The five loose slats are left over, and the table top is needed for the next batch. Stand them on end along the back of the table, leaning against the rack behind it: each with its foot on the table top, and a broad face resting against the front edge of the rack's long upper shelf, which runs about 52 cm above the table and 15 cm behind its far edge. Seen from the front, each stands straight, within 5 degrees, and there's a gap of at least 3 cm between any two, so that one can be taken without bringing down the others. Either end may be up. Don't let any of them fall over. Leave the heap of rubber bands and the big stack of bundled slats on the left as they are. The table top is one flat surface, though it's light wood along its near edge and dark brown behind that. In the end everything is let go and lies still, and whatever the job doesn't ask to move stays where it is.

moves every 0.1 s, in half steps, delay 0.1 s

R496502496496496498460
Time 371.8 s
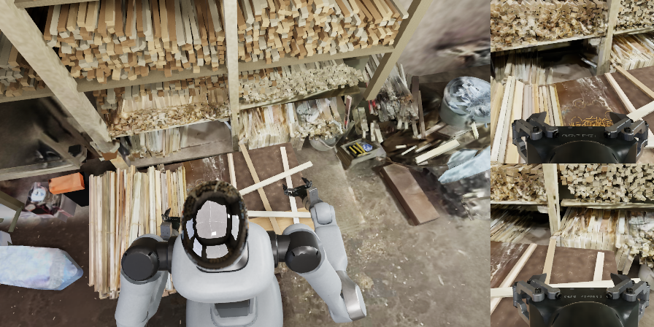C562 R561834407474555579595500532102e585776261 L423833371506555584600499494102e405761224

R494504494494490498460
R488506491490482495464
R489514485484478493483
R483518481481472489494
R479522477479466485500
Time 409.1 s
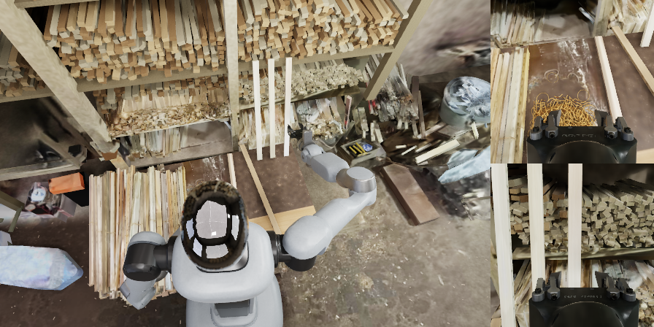C562 R568820482487542590599499514055e604734349 L458851387497583555600499507057e403792277

R503482372494500502500 L582580541474494500500e580522611
R500488370492498500500 L576588536476494501500e572510606
R502494370490498499500 L566592538478494503500
R503504382490498499500 L555594525480496501500
R500508396490500499500e528482428 L543588521484496501500
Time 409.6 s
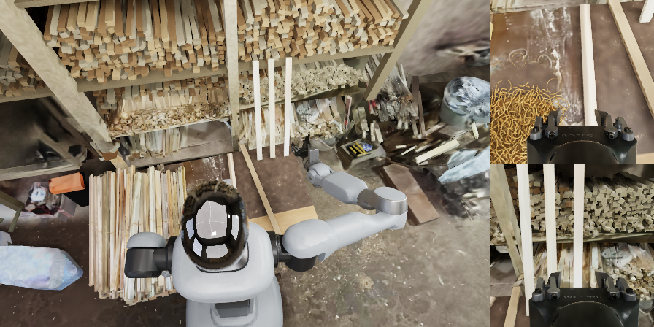C562 R570816450487548587599499515055e619726327 L480871398496593537599500512057e422797303

R499508416492500500500e519488443 L521576509488496501500e512486567
R500506434494500500500 L514562505492498502500e496486562
R501504456 L496544506
R500506468496500500500 L496534500
R501504484 L502516498e491494519
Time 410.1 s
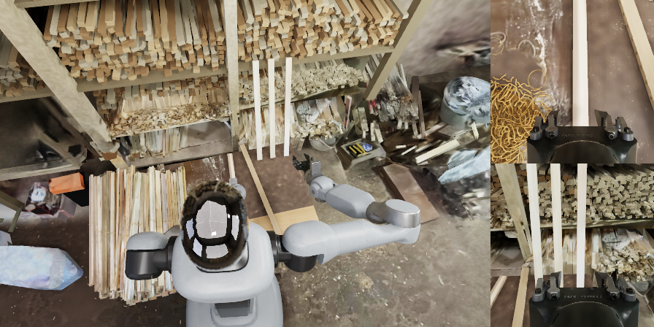C562 R570818433487553584599500515055e623722316 L485886400495595530599501514057e427794315

R504502494 L500504502e489494517
R504502498 L496498506
R504502498 L496500502
R504502498
R504502498
hold
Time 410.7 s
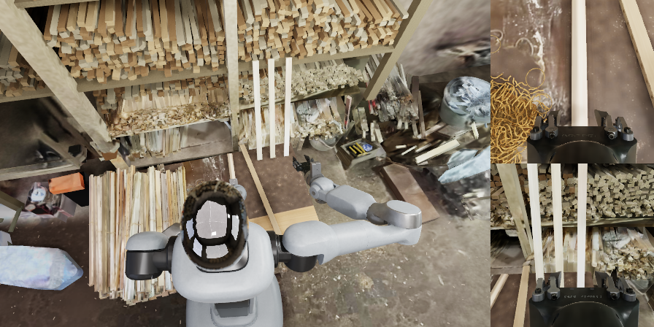C562 R570818432487553584599500515055e623722315 L485887400495595530599501514057e426794318

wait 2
L500522500
L500544500
L498546496
L498536496e490488533
L502522500e484486539
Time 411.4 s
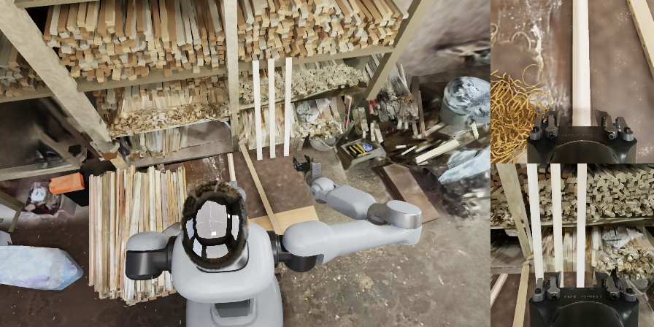C562 R570818432488554584599500515055e623722315 L485894400495595530599501514057e427793319

L496514506
L498508500
hold
L504500500
L504500500
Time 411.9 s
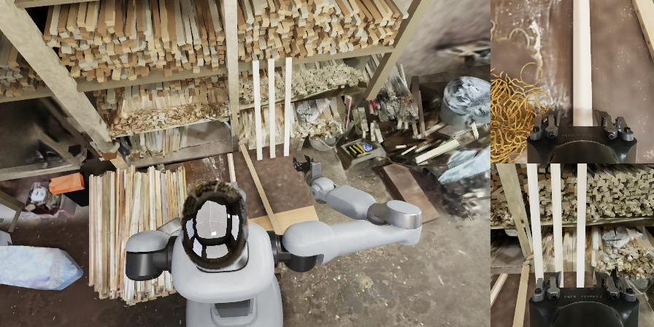C562 R570818432488554584599500515055e623722315 L485897400494595530599502514057e425791323

L504500498
L504498500
L504498500
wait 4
L500500500500500500460
L500500500500500500460
L500500500500500500470
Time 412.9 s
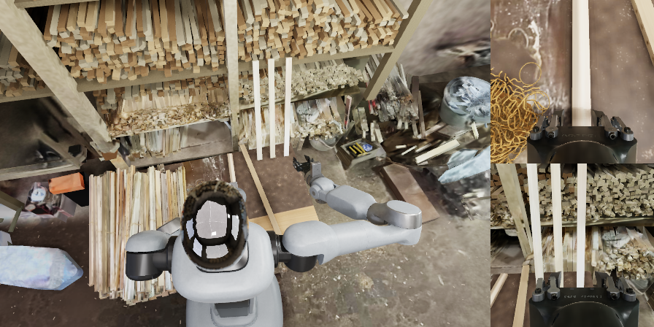C562 R570818432488554584599500515055e623722315 L485897400495595530599501514038e425791324

L498500500500500500486e485490523
L498486500502500500486e477488525
L494472504504500502485
L500446504508500500490
L500426506512500499490
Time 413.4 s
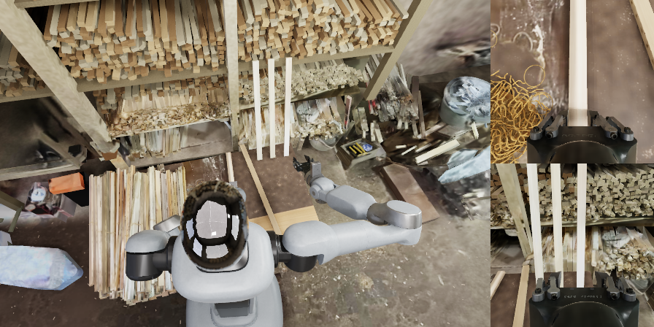C562 R570818432488554584599500515055e623722315 L484893401493595532599502514031e421790326

L489398513522500499490
L483376523530500502490e434492490
L480368531534500500490e436488492
L478370537538500500490
L469376542540500502490
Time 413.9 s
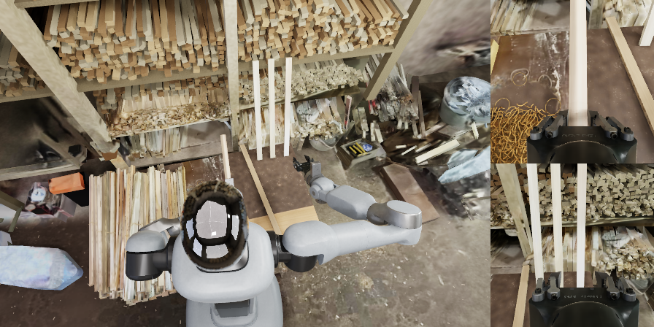C562 R570818432488554584599500515055e623722315 L477865408490584554599502516031e408789322

L469386544540500502490
L465392556542500504490
L460396564542500504490e471494486
L458406574542498504490e479496487
L455420578540498504490
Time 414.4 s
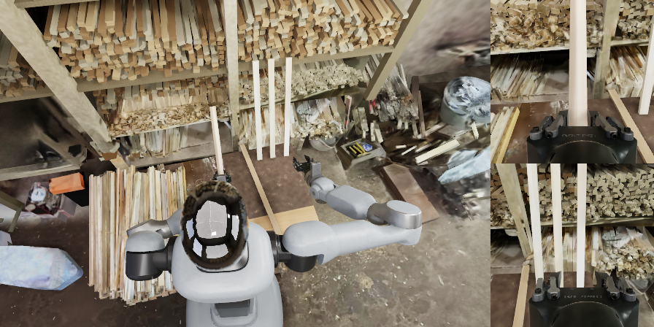C562 R570818432488554584599500515055e623722315 L466835424486555582599500517031e397786321

L454432594540498504490
L452440603538498506490
L455460612534498506490e510494527
L455474620530498506490e524496529
L455502624522496505490
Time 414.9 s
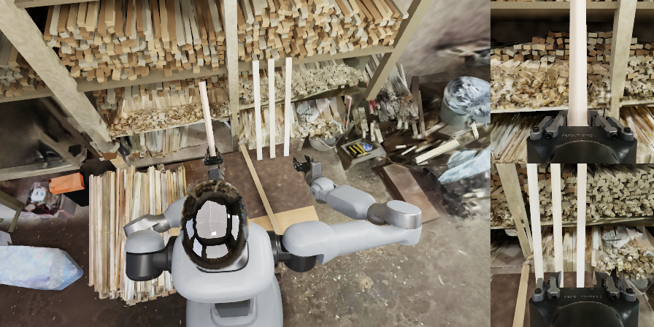C562 R570818432488554584599500515055e623722315 L456817450483522596598499518031e397784326

L456514630518496505490
L463532616512498503490
L464542600506498502490
L470546574
L475542559
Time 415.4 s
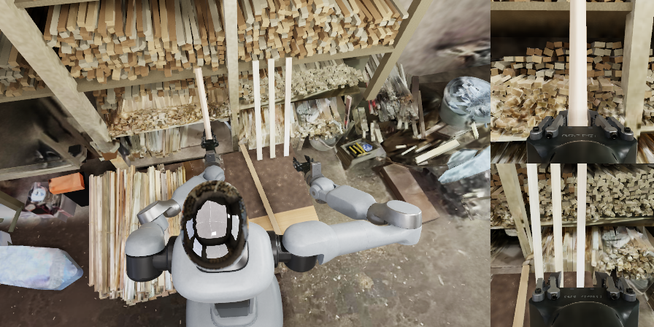C562 R570818432488554584599500515055e623722315 L449822479482509598598498518031e409781338

L482532539
L485522525
L487510513
L494500506
L498494504
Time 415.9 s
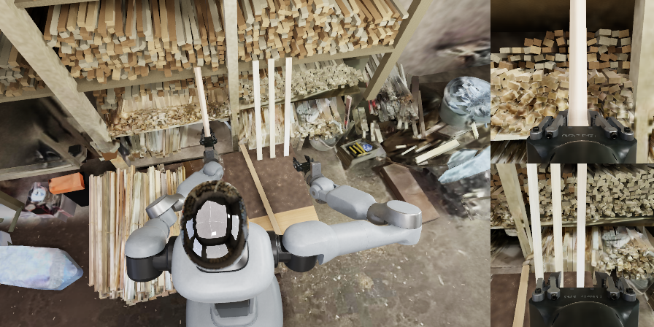C562 R570818432488554584599500515055e623722315 L447828486481510598598500519031e416780343

L500494504
L500494504
L498494502
hold
hold
hold
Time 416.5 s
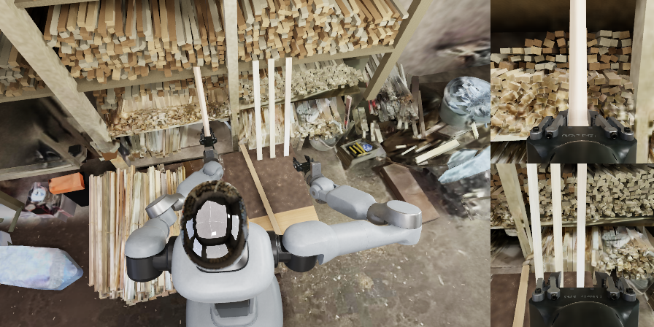C562 R570818432488554584599500515055e623722315 L446827486481510598598499519031e416779343

hold
L500504504
L500510504
L500516504
L500518504
L498514504
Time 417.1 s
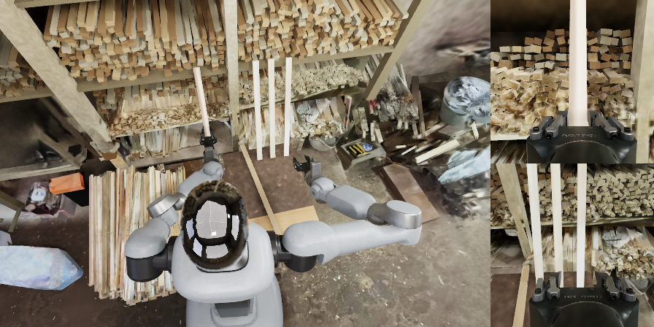C562 R570818432488554584599500515055e623722315 L446829487481509598598499519031e418779344

L498510504
L498508502
L500508502e501492510
L502508500e501490512
L502506500
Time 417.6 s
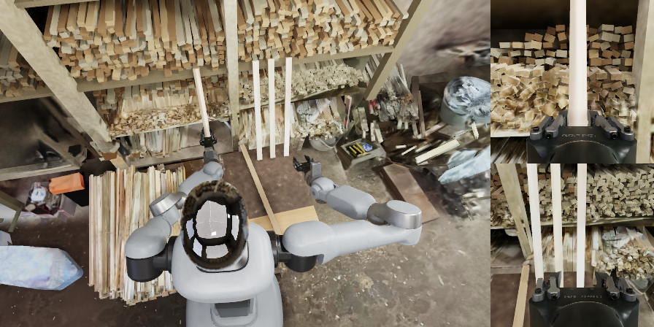C562 R570818432488554584599500515055e623722315 L446831488481509598598498519031e420778345

L500510500
L498512500
L500514498
L500500500500500500490
hold
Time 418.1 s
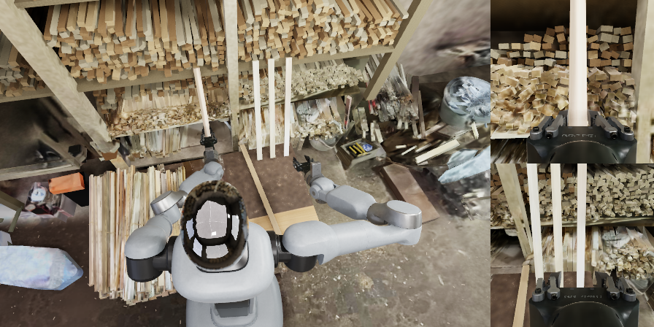C562 R570818432488554584599500515055e623722315 L446831488481508598598498519031e421777347

hold
hold
L500504498
R490506499494498498500 L500504498500500500526
R482512497490498497500 L500502500500500500526
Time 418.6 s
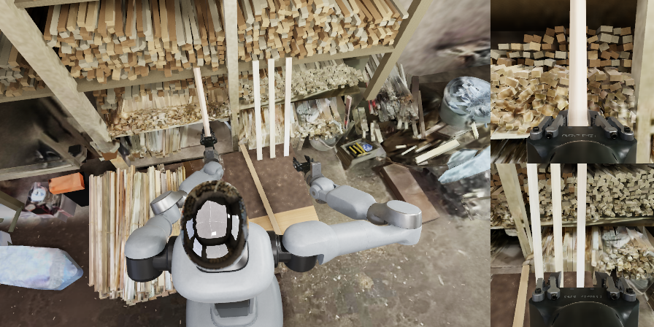C562 R570819431488555583599499515055e623722315 L446831488481508598598498519032e420777346

R462514500482496497500 L501502488500500500521
R448524497476494497500 L505500478500500500506
R430536500470492494500 L509498450
R422554493460492492500 L512494431498502500500
R414566497460492492500 L508490398494502498500
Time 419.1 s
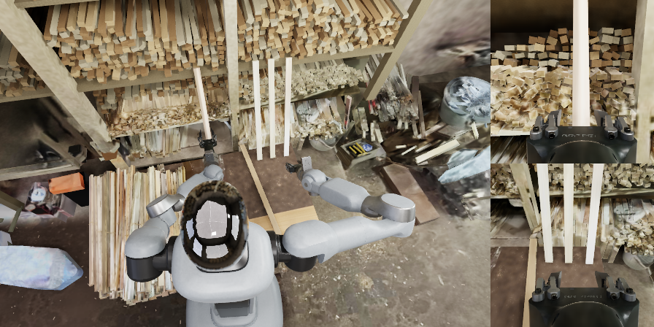C562 R560828428488574566598499519055e620725324 L446831481480508598598499520055e414779342

R416574501463492490500 L507480378494502496500
R420588495463492490500 L500474370490504495500
R424592498463492490500e422554596 L492472371488504495500
R432600496465492490500e413552591 L473468378486504493500
R434602500469494490500 L465472380482504493500
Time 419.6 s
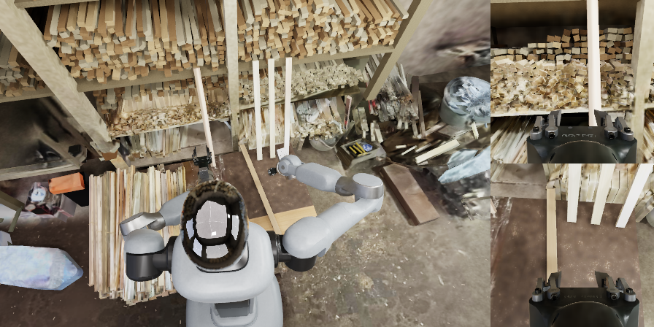C562 R540849426492593535596498527055e604736347 L440828451480518596598500520055e389780324

R442608497471496488500 L453468385482502493500e411470415
R446612495473496490500 L448468389480502493500e417462413
R458604496478496493500e390536558 L438472394478502493500
R472596498484498493500e395522552 L430468400478502495500
R488574505490498491500 L437470412480500495500
